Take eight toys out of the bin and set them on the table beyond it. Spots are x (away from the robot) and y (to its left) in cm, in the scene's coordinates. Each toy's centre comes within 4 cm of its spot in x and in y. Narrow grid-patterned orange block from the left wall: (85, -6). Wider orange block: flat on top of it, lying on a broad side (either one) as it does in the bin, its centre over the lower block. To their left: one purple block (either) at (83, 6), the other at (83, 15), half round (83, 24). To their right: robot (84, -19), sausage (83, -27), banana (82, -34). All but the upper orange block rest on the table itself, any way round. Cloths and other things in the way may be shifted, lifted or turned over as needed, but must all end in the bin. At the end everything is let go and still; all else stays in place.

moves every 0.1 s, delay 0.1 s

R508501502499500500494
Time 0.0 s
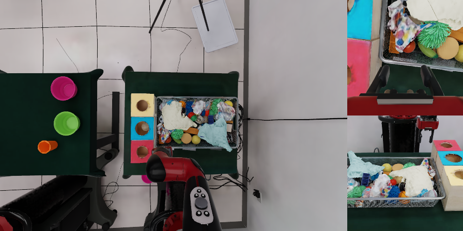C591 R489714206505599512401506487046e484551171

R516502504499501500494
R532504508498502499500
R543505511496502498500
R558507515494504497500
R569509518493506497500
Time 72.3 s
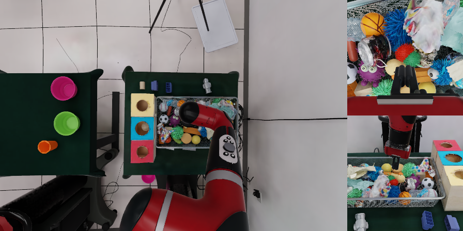C591 R527723250513599497404513524000e492577197

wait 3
R492503501
R484505502
R468509504
R457512506
R449514507500497500500
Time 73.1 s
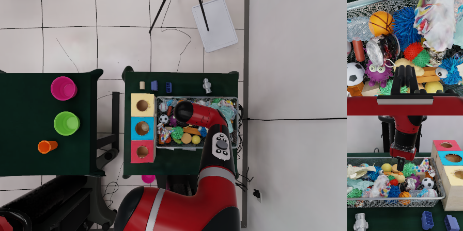C591 R517726251513599497404513525000e487579198

R447514507500497500500
R450515507
R453516507500497500500
R469524504
R483531501
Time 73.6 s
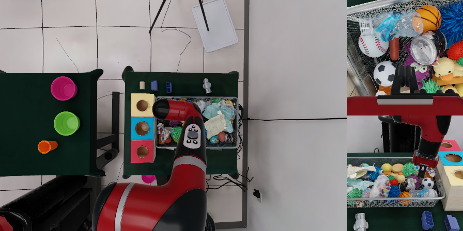C591 R496735254513599497403514522000e474588199

R496535499
R501535498
R502527499
R503520499
R502514501
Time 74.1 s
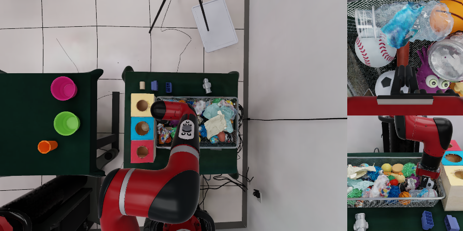C591 R496748254513599497403514522000e473597202

R501512501
R501508501500500500533
R501504501500500500533
R500501501500500500525
R500501501500500500506
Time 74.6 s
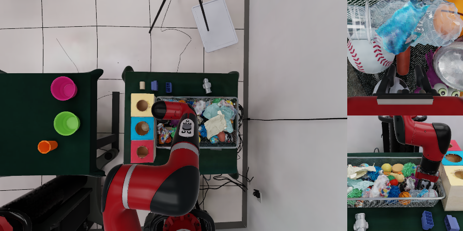C591 R496751254513599497403514522033e473600204

R500501501
R501500500
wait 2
R501504500
R501508500
R502511500
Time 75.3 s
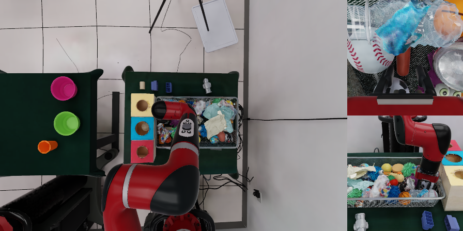C591 R496752254514599497403514521033e474601204

R502512499
R502512499
R502512500
R501507501
R500503500
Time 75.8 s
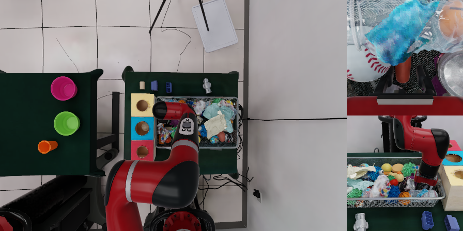C591 R497757253514599496403514521033e474604205

R500501501500500500468
R500500501500500500468
R500500501500500500481
R500500501500500500489
R500500501500500500489
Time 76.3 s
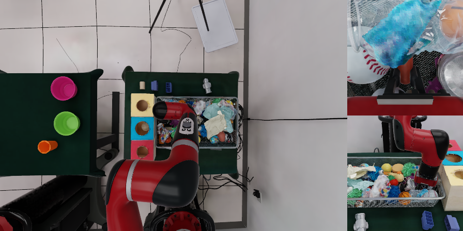C591 R497757254514599496403514522013e474603205

R500500501500500500489
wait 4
R500492500
R500484500
R500474501
R500469501
R500461501501499501490
R500454501
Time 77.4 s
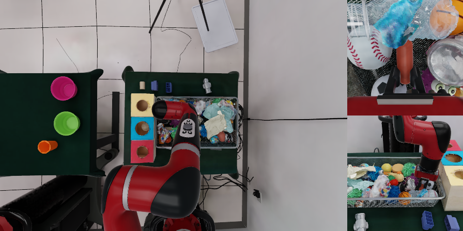C591 R497745253513599496403514521013e474595202

R502445502502499501490
R505440504502498501490
R517450510502498501490
R529462516503498501490
R547481522502498501490
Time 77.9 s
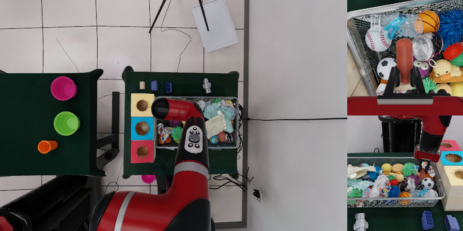C591 R501722256512599499402512517013e480580196

R558491528502498502490
R568499533503498502490
R573501533503498502490
R574502534503498503490
R573502535503498503490
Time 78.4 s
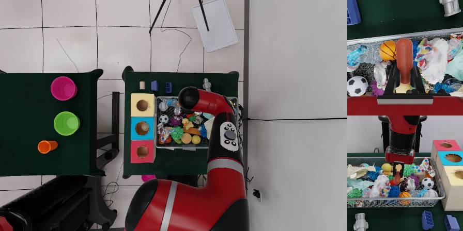C591 R531720271509600504401508509013e501583202

R574502535503498503490
R573502535503497502490
R573502534503498502490
R571502533503498502490
R561509528502498502490
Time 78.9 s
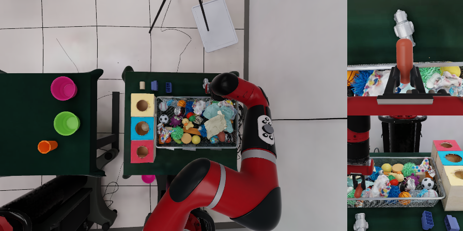C591 R564720288504600507400504502013e526596208

R551516524502499501490
R532534515502499501490
R518548509502498502490
R507555502
R503554500
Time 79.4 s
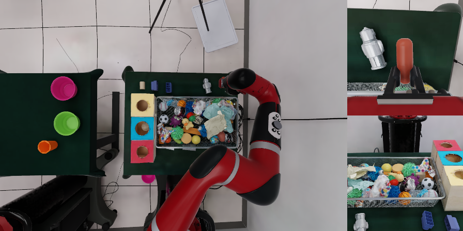C591 R579739295502599510400502499013e539618211

R501546500
R500540500
R501529500
R501521500
R501514501
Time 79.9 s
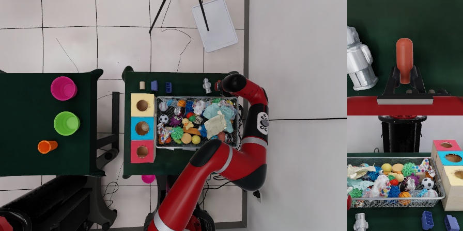C591 R578754294502600510400502499013e541631212

R501511501
R501507501
R501504501
R501501501501500500524
R500501500501500500524
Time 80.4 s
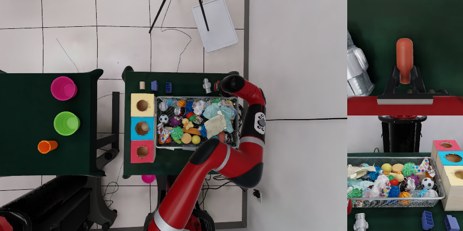C591 R579757295502599510400502499017e541635212

R500501499500500501518
hold
hold
hold
R501492501
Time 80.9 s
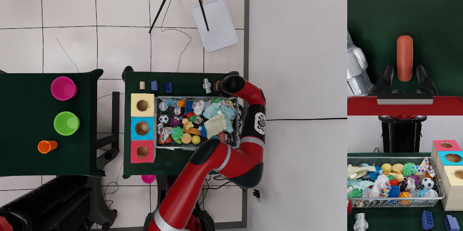C591 R579757295501599510400502499035e541633212

R501484501
R501470501
R501461500
R502448500
R502440500
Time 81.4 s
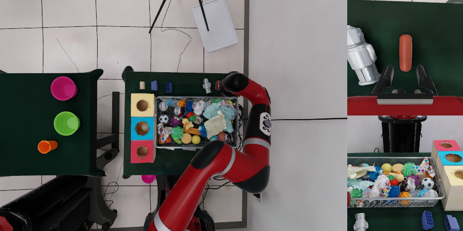C591 R578744295501599510400501499035e540622211

R496442495499500500500
R489449489
R475467476499501500512
R465479467499501501512
R453491455497500501507
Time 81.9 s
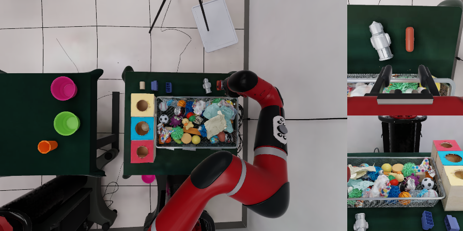C591 R569723285500600509400500501045e535596206

R448496450497501501500
R444498446497501502500
R444498445498501502500
R445498446498501502500
R443499447497500502500
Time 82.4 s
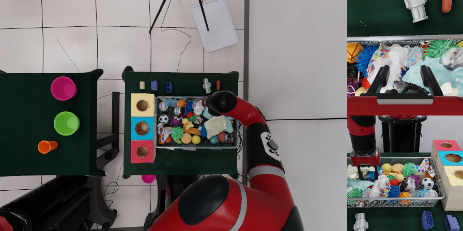C591 R545723260498600506400498504046e525577199

R443499447497500502500
R443499447498500502500
R444499447498500502500
R444499447497500502500
R444499447
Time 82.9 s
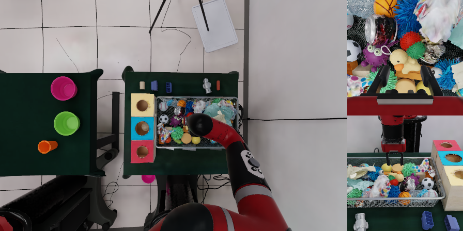C591 R522723237495600503400495506046e515567192

R443499447498500501500
R445499448
R448500450498500502500
R456500458
R464500465
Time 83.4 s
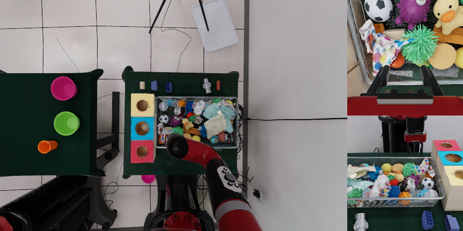C591 R498724214493600500401493508046e504561186

R475499477
R482499483
R491499492
R495499497
R498499500
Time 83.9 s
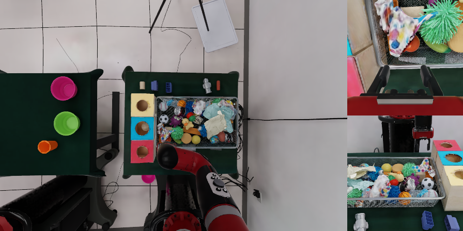C591 R491724207493600500401493508046e499560185

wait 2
R497507502
R495514504
R493525505
R493531507
R495531504
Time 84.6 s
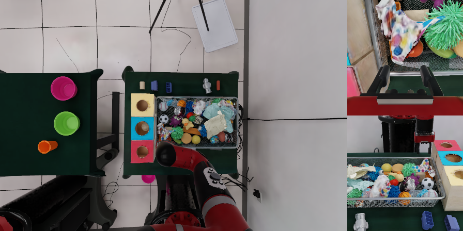C591 R488733210493600501401493507046e499567191

R497528501
R500526499
R501526499
R502518505
R502511511
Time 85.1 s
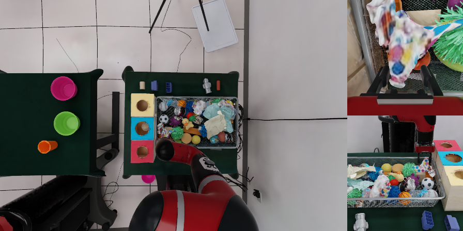C591 R488743211493600500401493507046e499576198

R502504519
R502502523
R503500526
R504500525
R504500525
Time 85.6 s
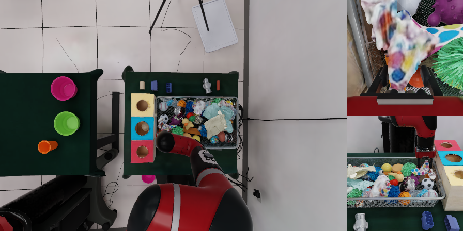C591 R488744221493600500401493507046e498579200

R504500525
R505499525
R505499524
R507498524
R507497524
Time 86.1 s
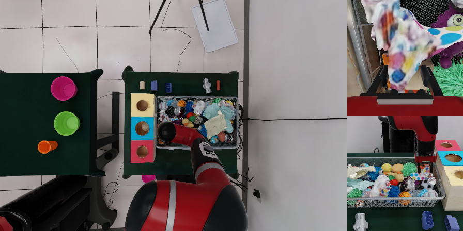C591 R490743233493600500401493507046e496581201

R508497525
R507497525
R507498521
R506498517
R504500509
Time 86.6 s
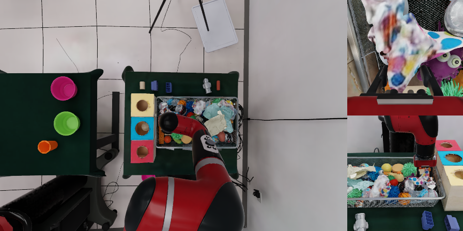C591 R493741243493600500401493507046e495583202

R503500504
hold
hold
hold
hold
R501493496
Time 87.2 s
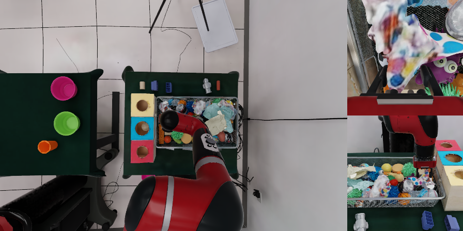C591 R493741244493600500401493507046e495582201

R500485492
R498475481500499500460
R497470472500499501460
R494475456500499501468
R493482446501499501488
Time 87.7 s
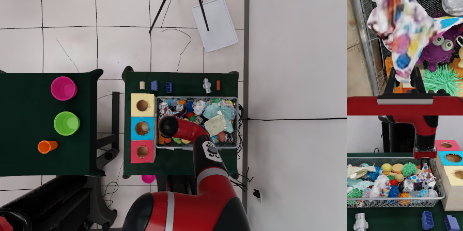C591 R492731234493600501400493506000e496573195

R491488443500498501500
R492490449
R494493465
R496495475
R498497489
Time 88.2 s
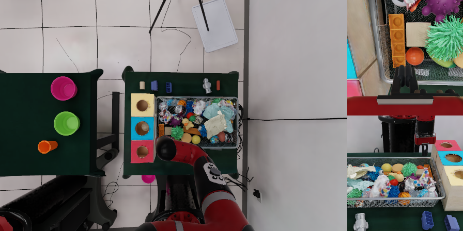C591 R489727212492600500400492504000e499564189

R499499495
hold
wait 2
R497507502500499501500
R495514504
R493526505
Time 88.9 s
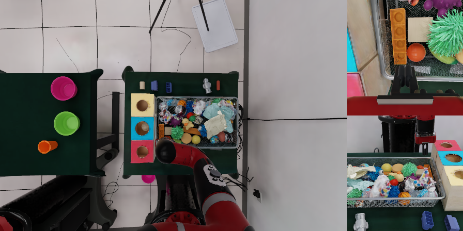C591 R488731213491600501400491504000e499567191

R491533506500498500500
R491534502
R494530500
R497523498
R498518499
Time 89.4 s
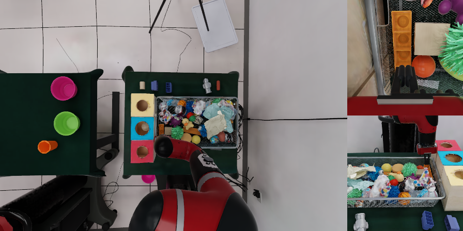C591 R485744214491600501400491502000e499577199

R499513504
R500510509
R501505514
R501502517
R501500518
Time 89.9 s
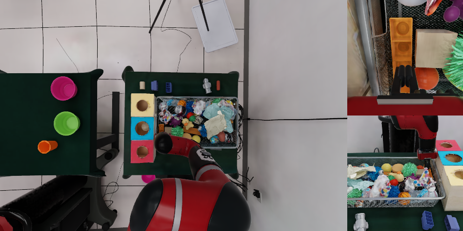C591 R485747219491600500400491502000e499582201

R500501516
R502501509500500500540
R505501503500500500540
R506500500500500500530
R506500500500500500511
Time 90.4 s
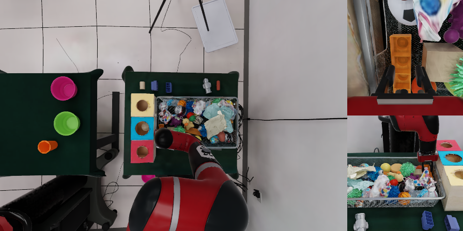C591 R486747223491600501400491502039e499582202

R503500500
hold
R501501500
R501502500
R501506500
R500508500
R500506500
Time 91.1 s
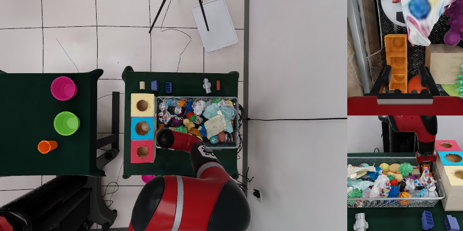C591 R487749223491600500400491502040e500583202

R500503500
R501501501
hold
R502501501500500500495
R504501501500500500495
R505500501
